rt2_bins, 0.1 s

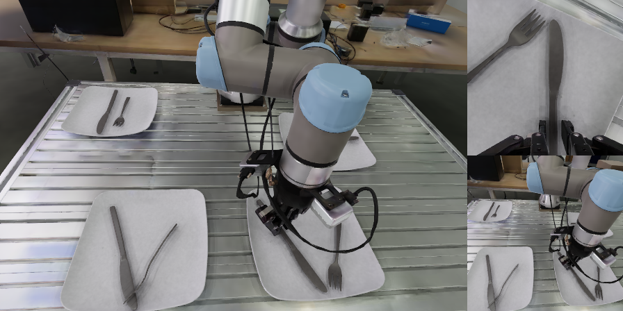R 495 39 29, 0 0 -100, 44 -90 0, 22. Camera 748 -104 483, -70 10 -71, 6 100 7

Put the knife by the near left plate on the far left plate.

0 128 128 135 128 128 128 192
